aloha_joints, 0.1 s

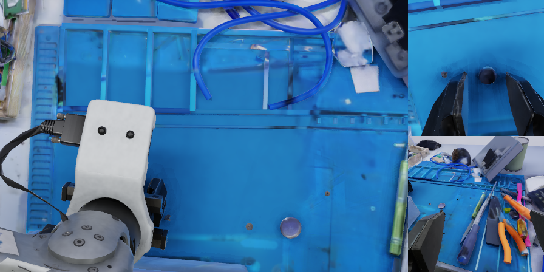R joints 43 -7 -21 -36 22 4 40, 168 -209 134, 92 27 -28, 26 -96 -4, 80. L joints -50 21 -25 26 -89 69 63, 314 75 13, 27 -4 -96, -11 -99 1, 34. Camera 352 4 497, 1 2 -100, 3 -100 -2
[-0.878, 0.360, -0.429, 0.450, -1.548, 1.205, 1.102, 0.42, 0.753, -0.119, -0.373, -0.625, 0.375, 0.072, 0.690, 1.00]

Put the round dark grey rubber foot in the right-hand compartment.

[-0.874, 0.363, -0.437, 0.458, -1.532, 1.198, 1.079, 0.41, 0.753, -0.119, -0.373, -0.625, 0.375, 0.072, 0.690, 1.00]
